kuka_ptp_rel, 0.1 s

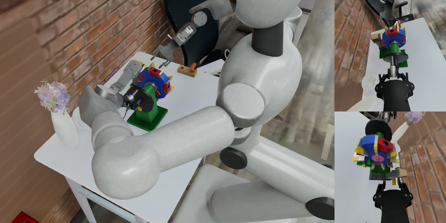R joints 92 71 -121 -97 27 -21 21, 464 -195 173, 42 71 -56, 79 1 61, 43. L joints -103 57 123 -103 -53 2 -35, 423 97 206, 17 -71 -68, -97 -1 -24, 22. Camera -76 710 983, 32 -60 -73, -88 -47 0

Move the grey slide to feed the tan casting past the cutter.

R: PTP_REL {A1 -3.14, A2 -1.18, A3 2.35, A4 2.80, A5 -1.54, A6 -1.70, A7 -1.39}
R: GRIP(44.5)
L: GRIP(0.0)
